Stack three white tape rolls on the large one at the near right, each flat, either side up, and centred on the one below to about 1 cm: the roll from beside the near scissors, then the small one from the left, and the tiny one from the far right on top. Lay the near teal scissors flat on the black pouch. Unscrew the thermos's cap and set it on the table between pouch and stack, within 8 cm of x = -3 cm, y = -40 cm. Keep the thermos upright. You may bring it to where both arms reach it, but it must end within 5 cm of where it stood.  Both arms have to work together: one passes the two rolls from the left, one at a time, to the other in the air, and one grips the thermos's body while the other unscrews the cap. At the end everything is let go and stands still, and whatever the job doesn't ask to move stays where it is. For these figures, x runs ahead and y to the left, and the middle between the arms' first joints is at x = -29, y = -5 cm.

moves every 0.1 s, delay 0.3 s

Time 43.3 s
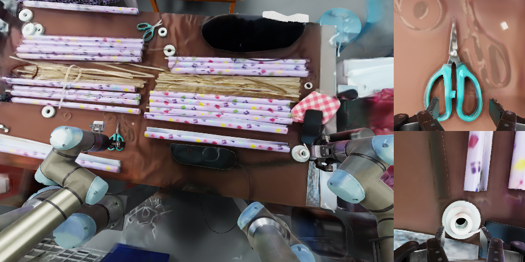C581 R618688255499600500502500600052 L393704266500600500600500494071

L499504499500500500460
L499502499500500500460
L500501499500500500460
L500500500500500500460
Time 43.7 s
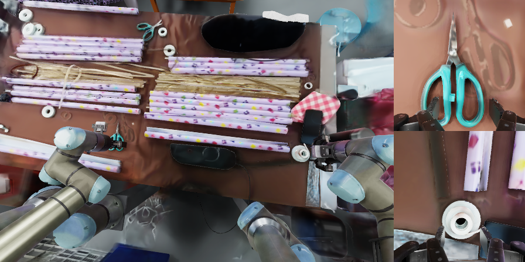C581 R618688255499600500502500600052 L393707266500600500600500495070

L500500500500500500460
L500501500500500500460
L500495500
L500488500
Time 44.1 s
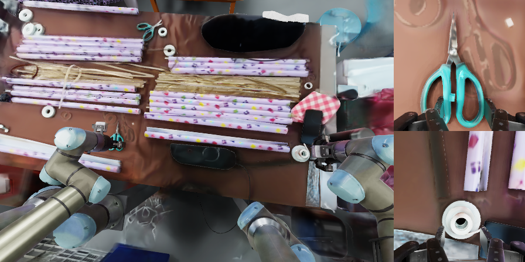C581 R618688255499600500502500600052 L393707266500600500600500495056

L500483500
L501483501
L501483501
L501483501
L500482500
